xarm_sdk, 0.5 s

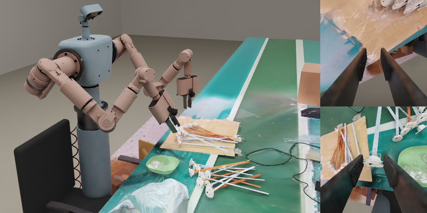R 503 -65 161, 44 25 -86, -4 -95 -30, 39. L 433 409 102, 2 0 -100, -58 -81 -1, 27. Camera 978 -1621 863, -32 88 -34, 94 34 0
right.set_servo_cartesian([502.9, -65.1, 161.0, -160.8, -24.4, -10.3])
right.set_gripper_position(402)
left.set_servo_cartesian([432.7, 409.1, 101.8, -179.5, -1.2, -35.4])
left.set_gripper_position(276)

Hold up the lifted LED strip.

right.set_servo_cartesian([502.8, -65.0, 161.1, -160.8, -24.4, -10.4])
right.set_gripper_position(0)
left.set_servo_cartesian([490.6, 381.5, 103.2, -173.7, -7.3, -53.8])
left.set_gripper_position(264)
